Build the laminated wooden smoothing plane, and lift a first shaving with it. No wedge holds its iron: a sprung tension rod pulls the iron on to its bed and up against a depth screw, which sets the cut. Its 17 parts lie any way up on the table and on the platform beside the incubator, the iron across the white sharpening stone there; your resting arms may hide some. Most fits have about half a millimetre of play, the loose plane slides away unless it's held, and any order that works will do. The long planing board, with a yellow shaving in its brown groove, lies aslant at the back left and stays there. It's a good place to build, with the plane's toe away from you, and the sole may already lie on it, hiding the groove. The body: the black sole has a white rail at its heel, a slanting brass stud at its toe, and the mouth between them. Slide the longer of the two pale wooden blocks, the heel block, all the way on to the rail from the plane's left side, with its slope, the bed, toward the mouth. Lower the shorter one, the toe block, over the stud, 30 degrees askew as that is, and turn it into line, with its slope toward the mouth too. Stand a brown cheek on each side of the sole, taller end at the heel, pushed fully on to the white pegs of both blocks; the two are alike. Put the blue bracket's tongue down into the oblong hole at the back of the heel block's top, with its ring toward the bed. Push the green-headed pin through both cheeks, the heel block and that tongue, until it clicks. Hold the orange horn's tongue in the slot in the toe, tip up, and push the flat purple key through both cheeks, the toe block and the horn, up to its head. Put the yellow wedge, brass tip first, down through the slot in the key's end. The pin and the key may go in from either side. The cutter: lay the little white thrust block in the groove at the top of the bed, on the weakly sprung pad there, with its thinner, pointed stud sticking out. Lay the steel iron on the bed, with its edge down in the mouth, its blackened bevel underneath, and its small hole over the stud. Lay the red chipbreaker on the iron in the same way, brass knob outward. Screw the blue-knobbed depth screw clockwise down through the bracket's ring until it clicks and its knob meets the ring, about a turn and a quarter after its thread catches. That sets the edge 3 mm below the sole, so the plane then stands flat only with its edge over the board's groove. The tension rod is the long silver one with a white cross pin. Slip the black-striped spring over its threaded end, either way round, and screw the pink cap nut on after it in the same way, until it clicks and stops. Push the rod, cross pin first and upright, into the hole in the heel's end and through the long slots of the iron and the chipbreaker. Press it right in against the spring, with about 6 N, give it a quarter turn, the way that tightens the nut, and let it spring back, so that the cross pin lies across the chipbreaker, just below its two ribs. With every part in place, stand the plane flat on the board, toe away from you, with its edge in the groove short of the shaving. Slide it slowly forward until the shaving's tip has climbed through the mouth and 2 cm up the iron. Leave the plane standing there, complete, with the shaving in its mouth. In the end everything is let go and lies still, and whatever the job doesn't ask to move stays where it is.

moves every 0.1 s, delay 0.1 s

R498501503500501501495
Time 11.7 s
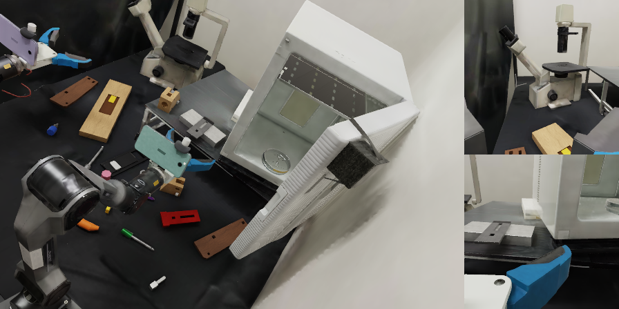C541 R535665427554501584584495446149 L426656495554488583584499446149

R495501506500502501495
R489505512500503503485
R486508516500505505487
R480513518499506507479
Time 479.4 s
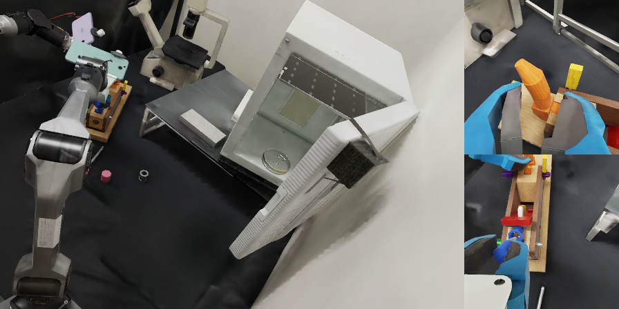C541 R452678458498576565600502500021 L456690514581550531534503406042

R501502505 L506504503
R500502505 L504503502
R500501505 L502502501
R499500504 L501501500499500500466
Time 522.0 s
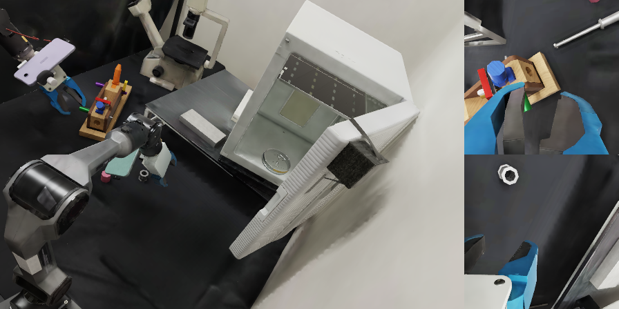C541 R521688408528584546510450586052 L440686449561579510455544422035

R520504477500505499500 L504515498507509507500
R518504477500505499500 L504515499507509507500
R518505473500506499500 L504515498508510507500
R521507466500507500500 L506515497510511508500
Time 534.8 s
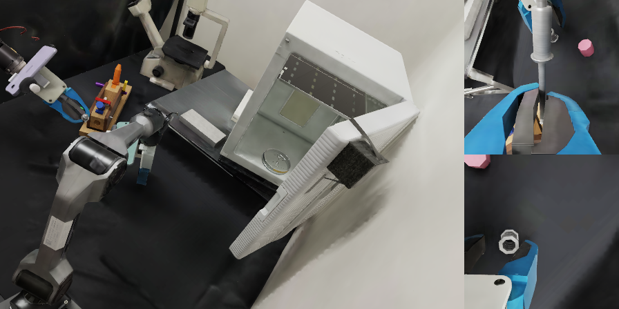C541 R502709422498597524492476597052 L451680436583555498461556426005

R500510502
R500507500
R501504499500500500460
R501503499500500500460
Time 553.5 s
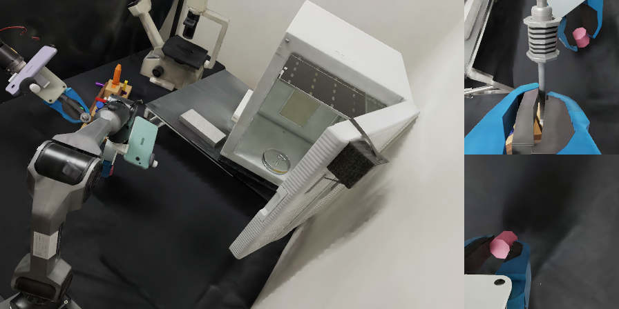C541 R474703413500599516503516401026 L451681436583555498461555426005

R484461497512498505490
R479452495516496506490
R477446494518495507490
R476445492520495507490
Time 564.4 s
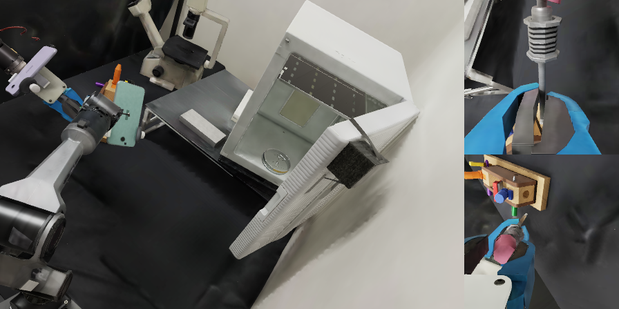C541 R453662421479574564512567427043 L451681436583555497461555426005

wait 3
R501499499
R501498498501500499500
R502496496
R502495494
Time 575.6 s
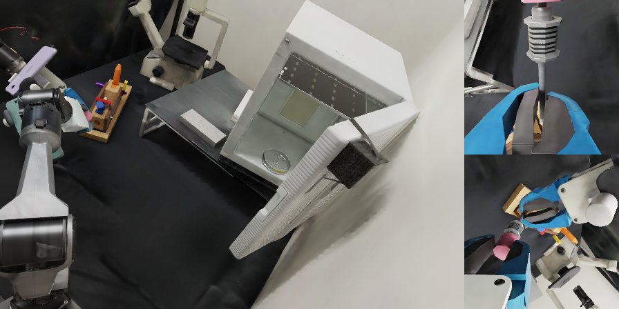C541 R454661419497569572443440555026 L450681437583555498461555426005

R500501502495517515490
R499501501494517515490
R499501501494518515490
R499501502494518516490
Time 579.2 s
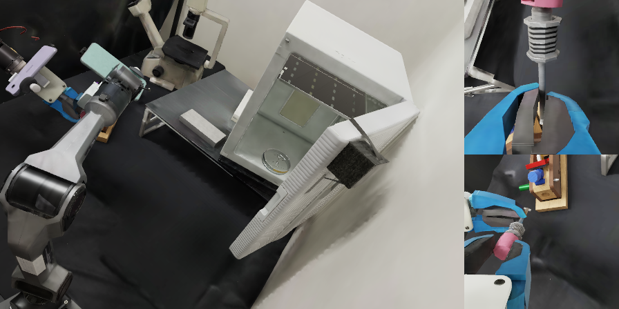C541 R454660420472579554592538492026 L450681437583555499462556426005

R500502501498503503490
R500502501
R500502501
R500502501
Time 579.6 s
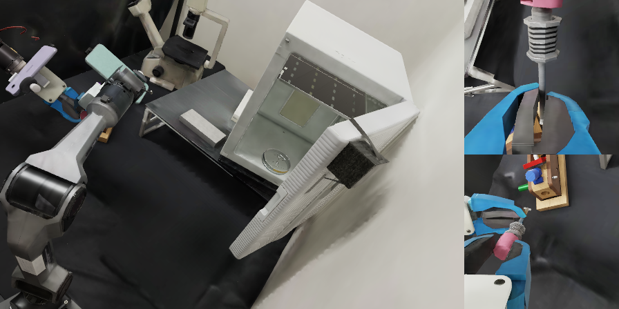C541 R454660420471579554591540490026 L450681437583555499462556426005

R500502501
R500502501
R500502501
hold
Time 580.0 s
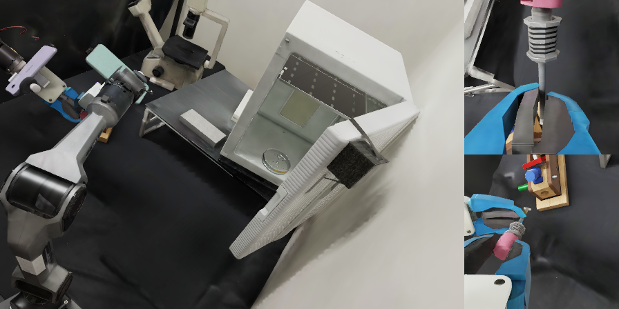C541 R454661420471579554591540489026 L450681437583555499462556426005

hold
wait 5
R501501500498505505490
R501501500496510511490
R501501500493514515490
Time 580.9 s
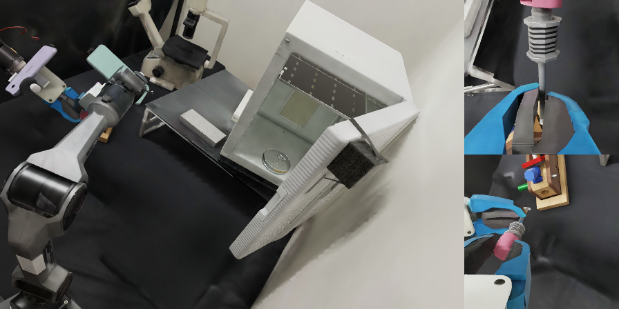C541 R454661420470579553589544485026 L450681437583556499462556426005

R501501500492516517490
R501501500492517517490
R500501500493517517490
R500501499494518517490
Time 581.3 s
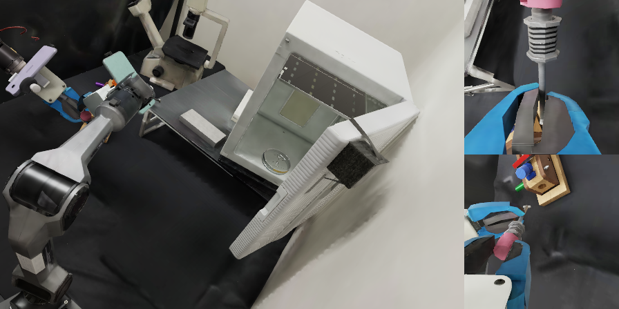C541 R454661420465578552575557465026 L450681437583556499462555426005

R501501499495518517490
R501500500495519517490
R501500500495519517490
R501500500496518516490
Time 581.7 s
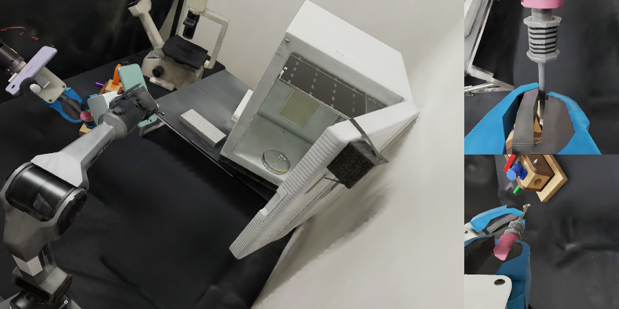C541 R454661420461574555554566448026 L450681437583556499462555426005

R501500500496517515490
R501500500497514511490
R500500500498511508490
R500500500499506505490
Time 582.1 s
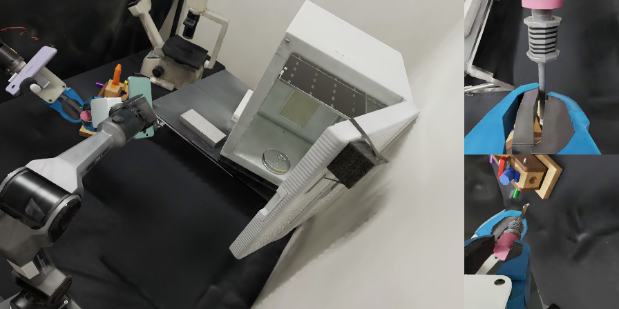C541 R454661420460571558534570437026 L450681437583556499462555426005

R500500500500503502490
hold
hold
hold
hold
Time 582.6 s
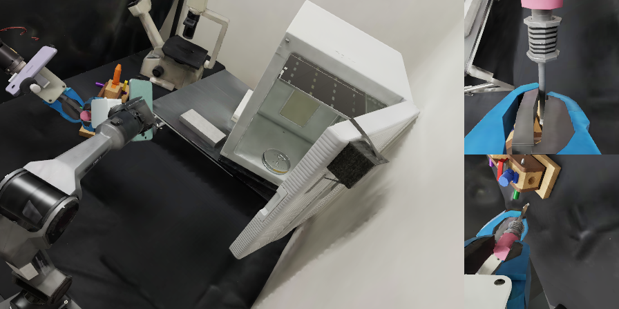C541 R454661420460571558532570436026 L450681437583556499462555426005

hold
hold
hold
hold
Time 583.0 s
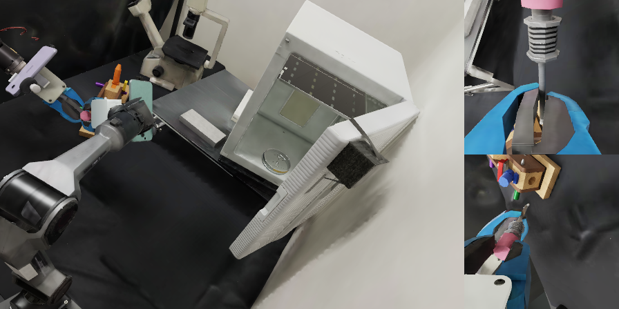C541 R454661420461571559531570436026 L450681437583556499462555426005

R501499499
hold
R501499499
R501498498
R501499498500500500517
R501499499500500500517
R500499499500500500512
R500498499 L497505509
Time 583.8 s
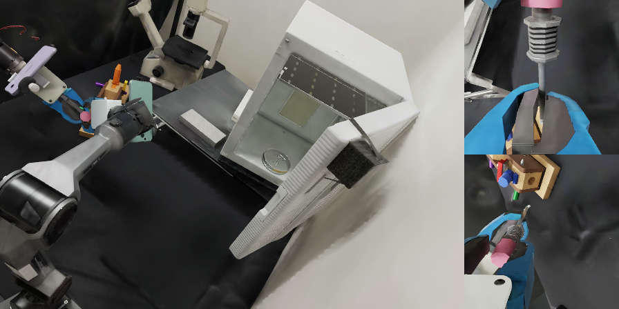C541 R455662420461571559531570436041 L452679434584554495460555426005

R500498499 L496507512502497502496
R500498499 L496506511501497502496
R499499500501503497500 L496506510501498502496
R498500501501507493500 L497505508
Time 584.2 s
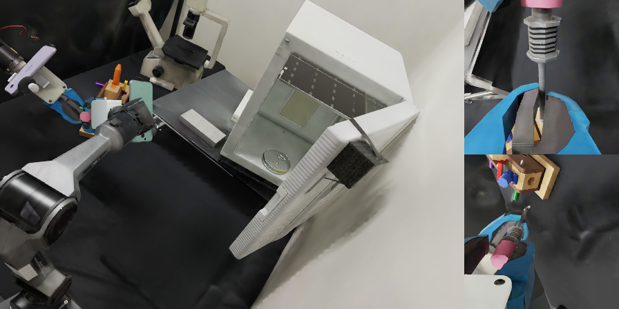C541 R455662420462571559531570436042 L451679434584554496460555427005

R497501503504508491500 L498504505
R496502503507508491500 L499503504
R497501503512489479500 L500502502
R498499503516471467500
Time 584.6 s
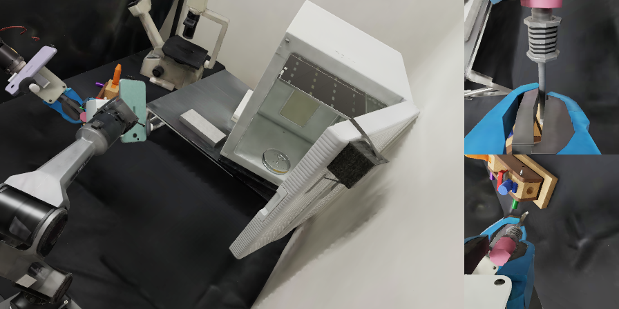C541 R454663420474572565536569438042 L451681436583555497461555426005

R499497502518457457500
R499496503519452453500
R498497502518451452500
R497500500517451452500
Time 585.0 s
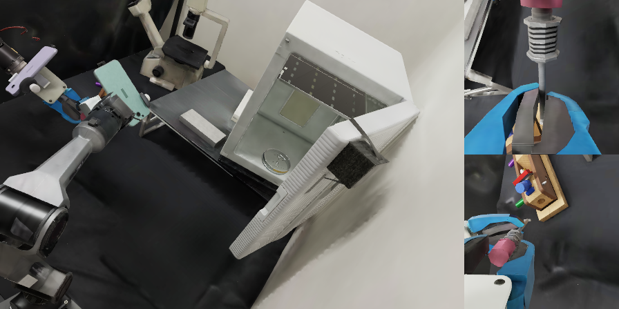C541 R455662421476570567586547482042 L451681436583555497461555426005

R496501498517451452500
R497502498517450452500
R497501499517450451500
R497501500517450451500
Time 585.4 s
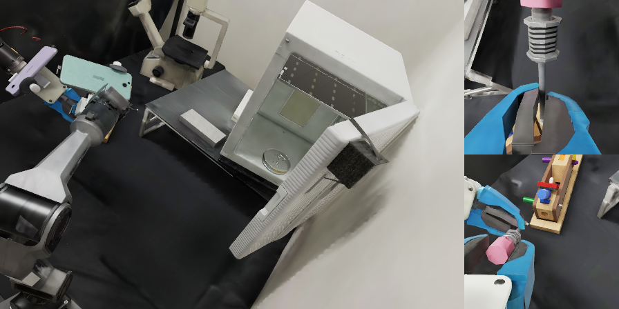C541 R455662421475570567592496538042 L451681436583555497461555426005

R498500500517450451500
R498500500517451451500
R498499500517450451500
R498498500517450451500
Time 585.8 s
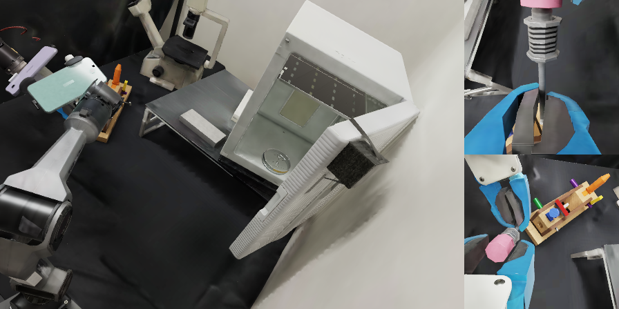C541 R454663421475571566545448572042 L451681436583555497461555426005

R499498499518450451500
R499499498518450450500
R499499499519450450500
R499496502519450451500
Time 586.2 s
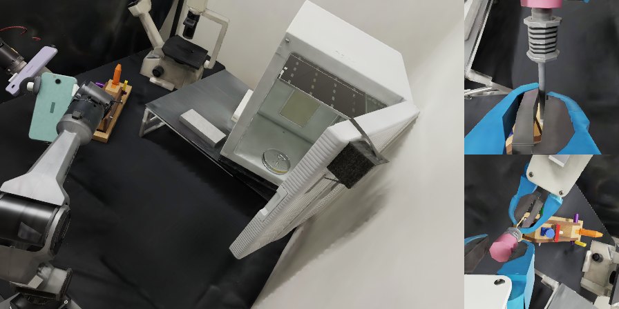C541 R454664420475572565471430566042 L451681436583555497461555426005

R499495503520450451500
R499494503520450451500
R499494503520450451500
R499494503520450451500
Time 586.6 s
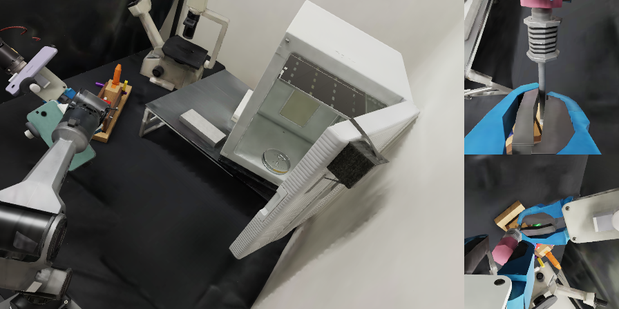C541 R454664420474572565414452519042 L451681436583555497461555426005

R500494503520450451500
R500494503520450452500
R499493503520451452500
R498493503520451452500
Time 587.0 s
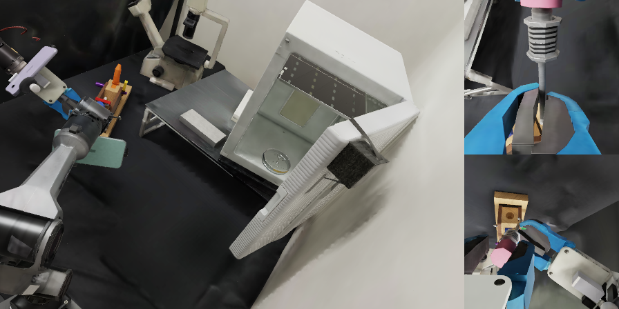C541 R454664420475572564408503460042 L451681436583555497461555426005

R498493502520451453500
R499494502520451453500
R499495502514466468500
R498497502508482483500
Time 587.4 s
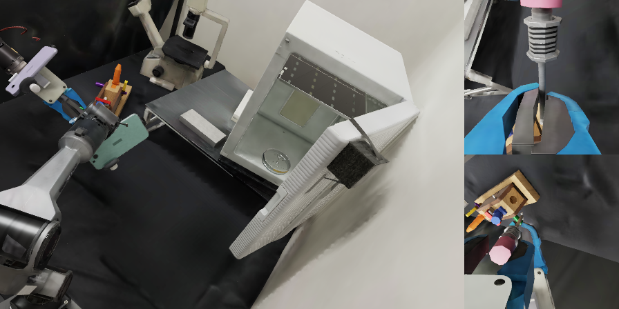C541 R454663420475572565454551427042 L451681436583555497461555426005

R499498503503494495500
R499498503
R499498503
R499498503
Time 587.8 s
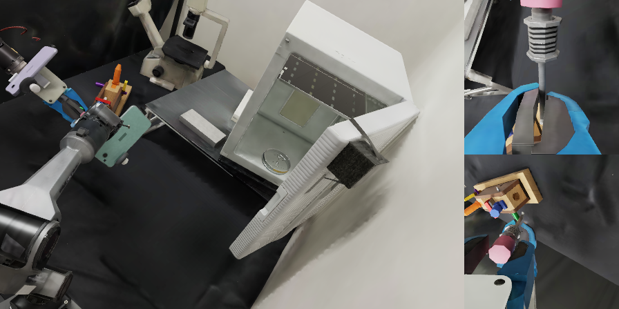C541 R454663420475571565459553426042 L451681436583555497461555426005

R500498503
R500497503
R500497502
R500497502
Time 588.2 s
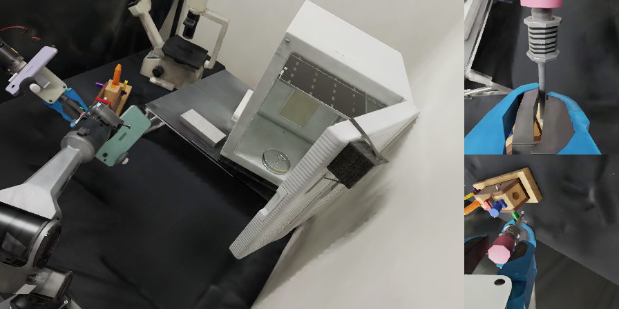C541 R454663421475571565459554426042 L451681436583555497461555426005

R500498501
hold
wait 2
R500500499499503500500
R500499498498505501500
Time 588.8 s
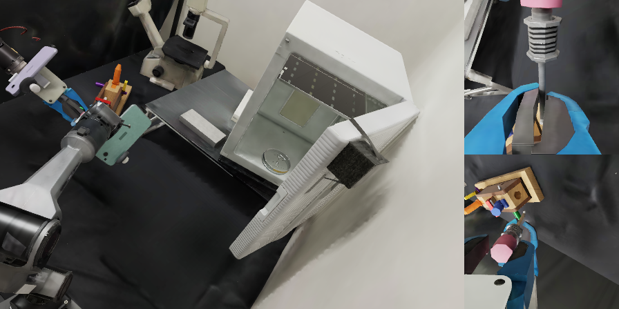C541 R454663421475571566459554426042 L451681436583555497461555426005

R501499498497508501500
R502498497497508500500
R502498497498505499468
R502497497499503499468
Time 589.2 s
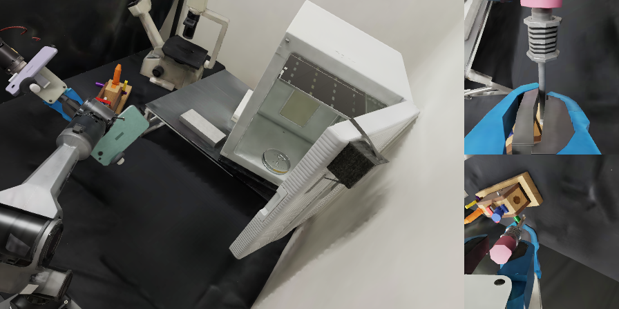C541 R454663421480573565452550428029 L451681436583555497461555426005

R500498497500500499482
R500497497500500499485
R500498497501500499485
R500498497501500499485
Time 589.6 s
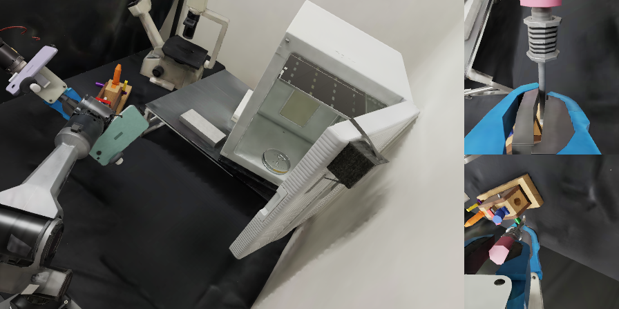C541 R454663421480573565452550428026 L451680436583555497461555426006

R500498498
hold
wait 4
L499501502
L499501502
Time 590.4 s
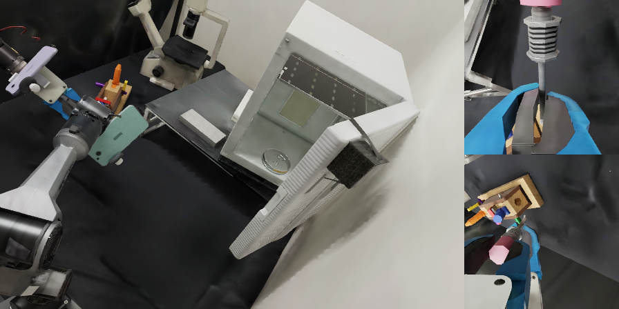C541 R454663420481573565452551429026 L451680435583555496460555426005

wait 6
R500500501495516515490
R500501502491532530490
R499502503488544542490
R499503503487548546490
R499504503487549546490
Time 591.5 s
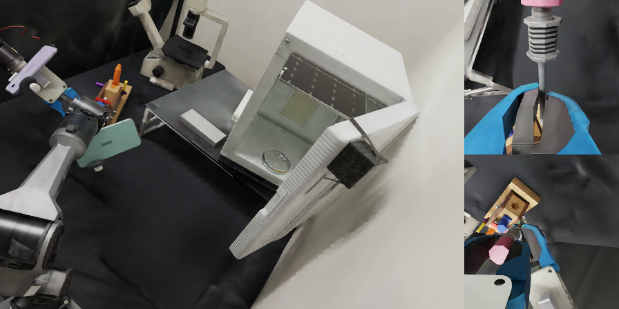C541 R454663421481573565414519453026 L451680436583555497461555426005

R500504503486550546490 L500500498
R499505504486549546490 L500500498
R500506504486549546490 L500500498
R499507505486548546490 L500500497
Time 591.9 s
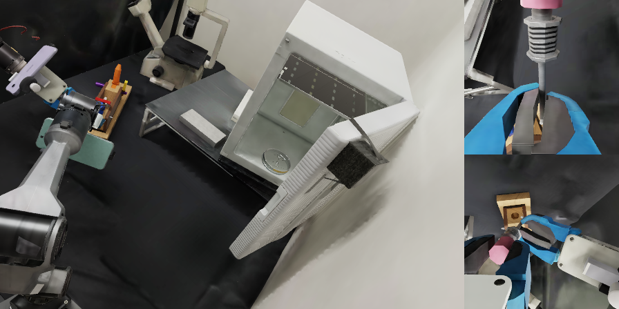C541 R454663421481572566406466509026 L451680437583555498461555426005

R500507504485548546490 L501500496
R500506503485548546490 L501500495
R499507503485548546490 L501500495
R499508503485549546490 L500500496
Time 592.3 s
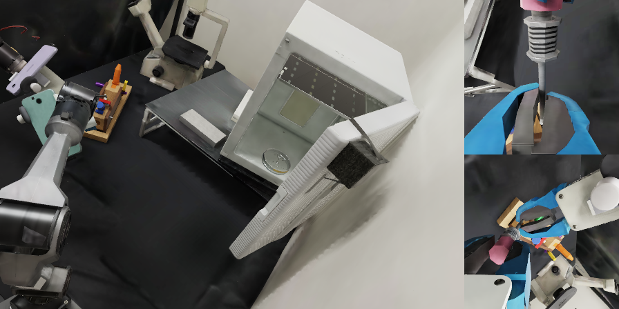C541 R453663422481572567452434558026 L451680437583555498462556426005

R500509503485549546490 L500500497
R500508502485549547490 L501499497
R500508502484548547490 L501499497
R500508502484548547490 L501499497
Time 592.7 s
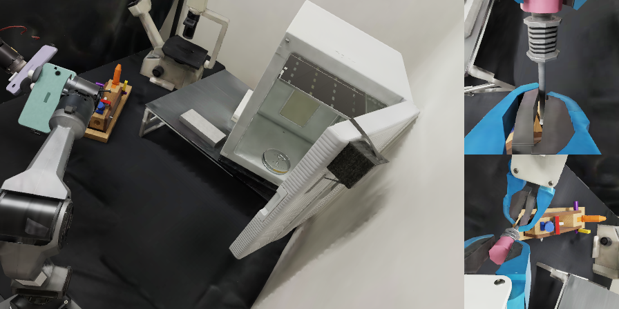C541 R453664423481572567527438574026 L450681437583556499462555426005

R500508502484548547490 L501499497
R500509502484548547490 L501499497
R500509502484549547490 L501499497
R500510503484549547490 L501499497
